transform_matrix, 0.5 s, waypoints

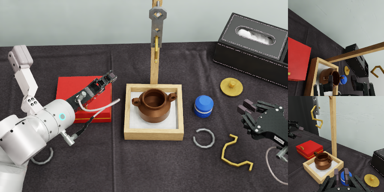R 498 -198 190, 73 67 -14, 68 -73 0, 13. L 556 102 189, 77 -49 -41, 6 -59 80, 41. Camera 89 13 838, 56 0 -83, 1 -100 0
right matrix: 0.103 0.679 0.727 0.498 0.096 -0.734 0.672 -0.198 0.990 0.001 -0.141 0.190; gripper: 0.013
left matrix: 0.636 0.058 0.769 0.556 0.643 -0.592 -0.487 0.102 0.427 0.804 -0.414 0.189; gripper: 0.041

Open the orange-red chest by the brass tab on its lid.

left matrix: 0.362 -0.018 0.932 0.538 0.316 -0.938 -0.141 0.144 0.877 0.346 -0.334 0.115; gripper: 0.042
